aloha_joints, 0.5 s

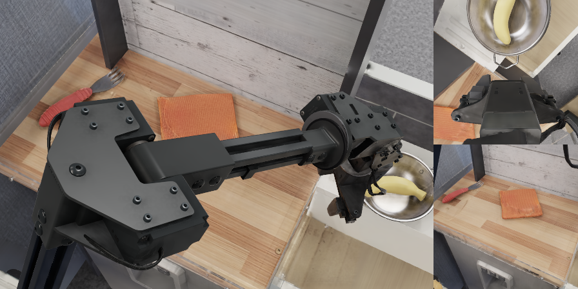R joints -30 27 2 9 60 15, 331 -173 52, 9 10 -99, -79 -60 -13, 40. Camera 26 -184 604, 45 25 -86, 48 -88 0
[-0.522, 0.465, 0.036, 0.161, 1.043, 0.267, 0.78]

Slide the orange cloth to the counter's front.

[-0.074, 0.337, 0.211, 0.057, 1.004, 0.739, 0.78]
